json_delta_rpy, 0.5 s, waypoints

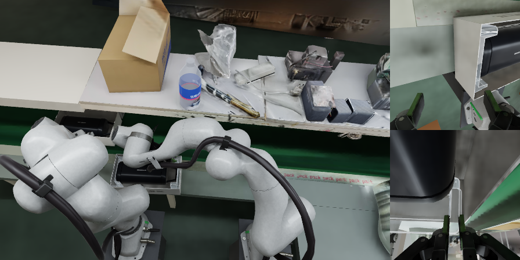R 318 146 113, 5 -68 -73, 99 14 -6, 18. L 227 510 135, -13 -43 -89, 6 -90 42, 91. Camera -182 6 1225, 52 4 -85, 9 -100 1

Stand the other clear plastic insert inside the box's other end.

{"right": {"position": {"x": 2.1, "y": 2.1, "z": -9.5}, "rotation": {"roll": -0.4, "pitch": -0.4, "yaw": -0.2}, "grip": 0.00}, "left": {"position": {"x": 0.0, "y": -0.1, "z": 0.1}}}
